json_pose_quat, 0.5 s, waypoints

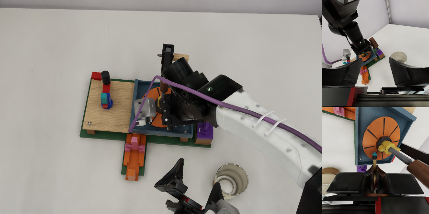R 348 -79 113, 32 21 -92, 93 14 35, 9. L 160 -86 202, 89 -46 1, -42 -82 -40, 91. Camera -12 22 863, 44 -4 -90, -1 -100 4
{"right": {"position": [0.348, -0.079, 0.113], "rotation": [0.057, 0.629, 0.753, 0.185], "gripper": 0.009}, "left": {"position": [0.160, -0.086, 0.202], "rotation": [0.024, 0.634, -0.301, 0.712], "gripper": 0.091}}

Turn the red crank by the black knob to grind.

{"right": {"position": [0.345, -0.073, 0.117], "rotation": [0.052, 0.630, 0.753, 0.183], "gripper": 0.000}, "left": {"position": [0.160, -0.085, 0.201], "rotation": [0.028, 0.633, -0.301, 0.713]}}
